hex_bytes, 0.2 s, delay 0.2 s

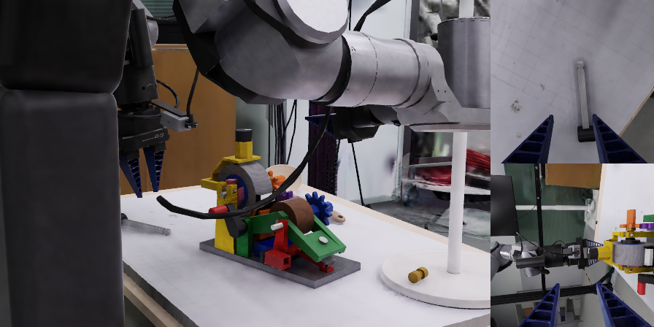R 93 125 1016, -48 17 86, 15 98 -12, 41. L -175 310 1242, 18 98 -8, -53 2 -85, 43. Camera 385, 0 21 98, 100 0 0

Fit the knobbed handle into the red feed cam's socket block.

7F87F77FD80680C7C49847EC814822800800800920
